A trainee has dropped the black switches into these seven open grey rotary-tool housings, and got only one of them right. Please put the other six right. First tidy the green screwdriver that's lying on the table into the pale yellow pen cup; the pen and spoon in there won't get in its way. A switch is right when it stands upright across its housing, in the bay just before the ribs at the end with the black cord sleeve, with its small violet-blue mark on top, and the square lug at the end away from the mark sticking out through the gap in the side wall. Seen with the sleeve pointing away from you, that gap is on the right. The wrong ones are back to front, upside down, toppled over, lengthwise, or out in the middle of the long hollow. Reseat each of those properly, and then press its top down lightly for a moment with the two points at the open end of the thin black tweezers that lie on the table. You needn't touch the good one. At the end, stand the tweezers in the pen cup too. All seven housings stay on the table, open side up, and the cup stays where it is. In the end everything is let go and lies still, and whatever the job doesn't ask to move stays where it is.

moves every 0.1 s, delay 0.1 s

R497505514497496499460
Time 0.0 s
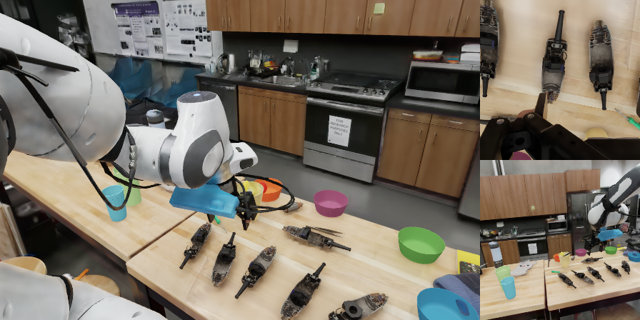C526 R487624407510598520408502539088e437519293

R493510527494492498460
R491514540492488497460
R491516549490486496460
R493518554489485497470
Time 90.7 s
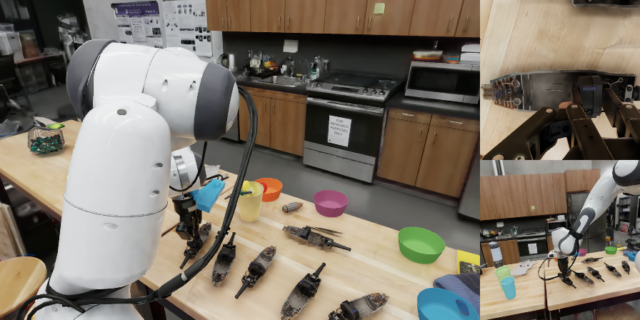C526 R457665444508600498473500404031e470527355

R500494499
R500489499
R499478499
R498468498
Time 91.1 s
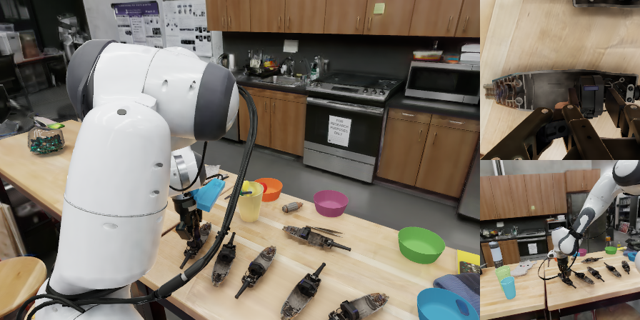C526 R457664444508600498472501404034e470527354

R510462489499501500500
R522460481499502500500
R535469472499504499500
R541481464499504499500
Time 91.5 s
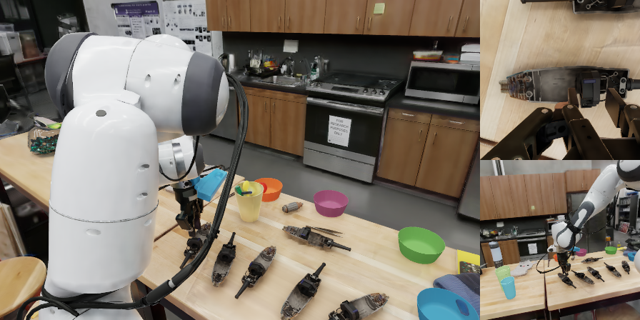C526 R459655445507600498469500405034e466524350

R542491459499505499500
R529496466499503499500
R529497469500503499500
R530497470501504500500
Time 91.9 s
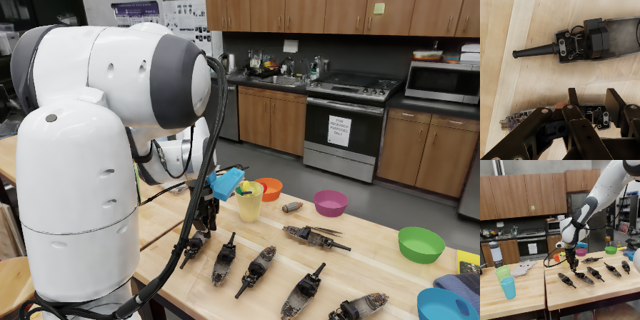C526 R471652437507600496464499407034e462520343

R536496468502504500500
R530497474502503499500
R532497474503503499500
R533497473503504499500
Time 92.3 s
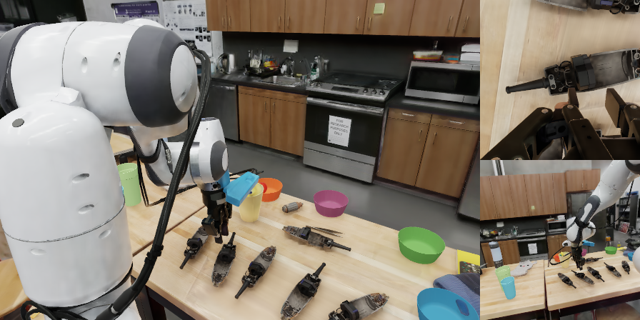C526 R480652430507600494459498409034e459518339

R538497469503505499500
R530497475502503499500
R530498475502503499500
R528499476502503499500
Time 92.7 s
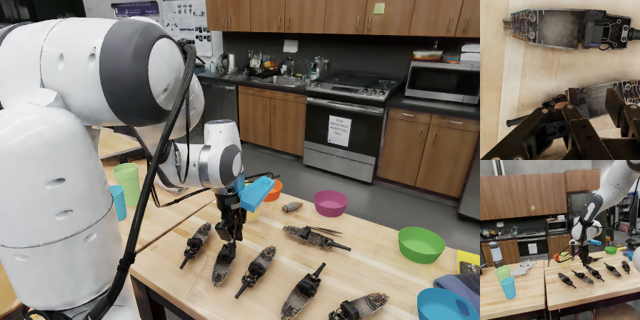C526 R490651424507600494454498411034e457517336

R528499476503504500500
R526500478503503500500
R520499482503502500500
R513504486
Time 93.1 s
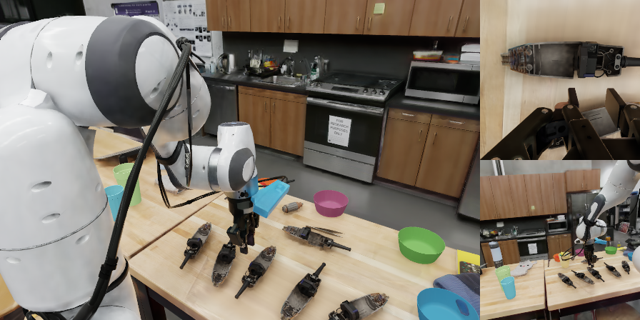C526 R498651418506600494450498413034e456517335

R507508490
R504511492
R503512493
R504513494
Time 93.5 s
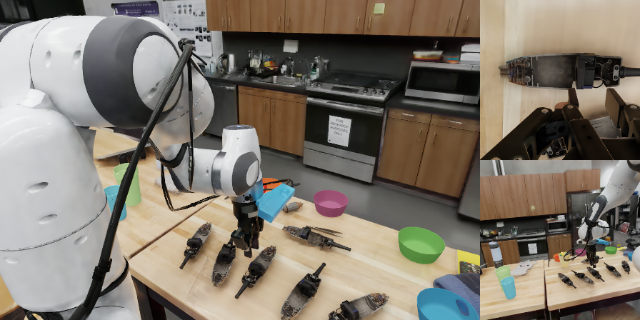C526 R500653417506600495449498414034e457517335

R505514495
R505514496
R505513496
R504510497
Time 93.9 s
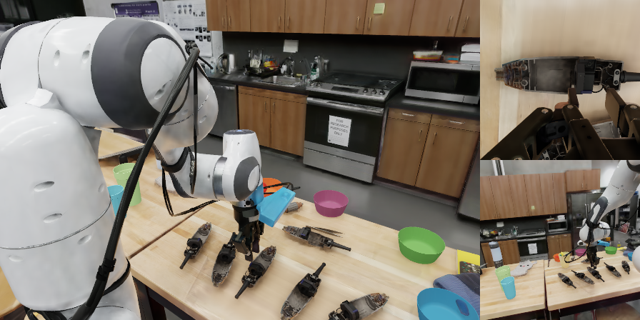C526 R500655416506600495451498413034e459517335

R503508497
R503506498
R503505498
R503504498
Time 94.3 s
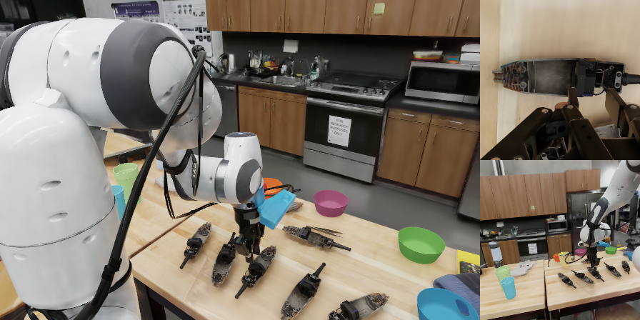C526 R501657416506600495451498413034e460518336

R503504498
R502504497
R501503498
hold
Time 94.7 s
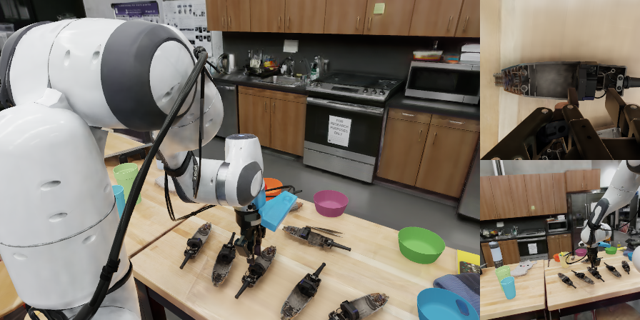C526 R502657415506600496450500413034e460518336

hold
hold
hold
hold
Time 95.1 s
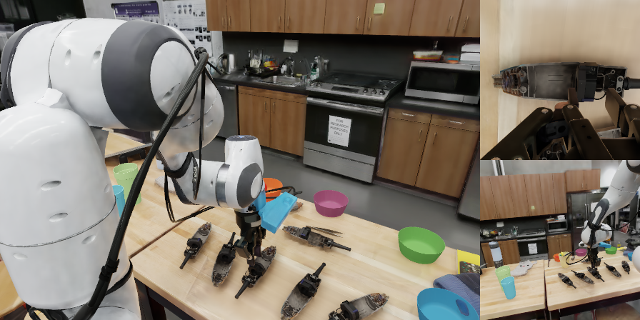C526 R501658415506600496450500413034e460518336

hold
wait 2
R501505500
R501510500
R500510500
